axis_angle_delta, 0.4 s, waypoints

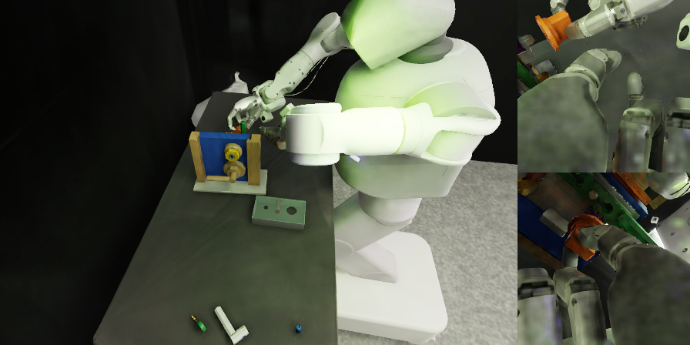R 481 -122 163, 10 91 -40, -99 13 5, 9, tips -46 -82 194, -45 -99 194, -29 -73 101, -9 -76 96, 11 -84 87. L 393 -138 153, 73 -67 -10, -47 -40 -78, 18, tips -43 82 193, -43 109 193, -23 80 98, -2 81 92, 15 86 84. Camera 364 727 826, 4 -70 -72, -100 -5 0

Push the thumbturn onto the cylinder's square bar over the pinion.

right position: 0.1 0.3 0.0; rotation: -0.97 -0.02 -0.25 0.1; gripper: 0.0; thumb: 0.0 0.0 0.0; index: 0.0 0.0 0.0
left position: 0.0 -0.1 0.0; rotation: 0.38 -0.82 0.43 0.2; gripper: 2.0; thumb: 0.0 0.1 0.0; index: 0.0 0.0 0.0; middle: 0.0 0.0 0.0
